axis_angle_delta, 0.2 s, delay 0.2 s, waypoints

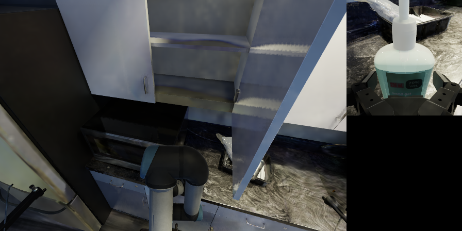R 423 -40 91, 51 -75 -43, -83 -56 0, 85. Camera -80 84 992, 78 5 -62, 6 -100 0

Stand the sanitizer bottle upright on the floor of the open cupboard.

position: 0.4 -0.3 -0.2; rotation: 0.45 -0.43 -0.78 0.2; gripper: 8.5
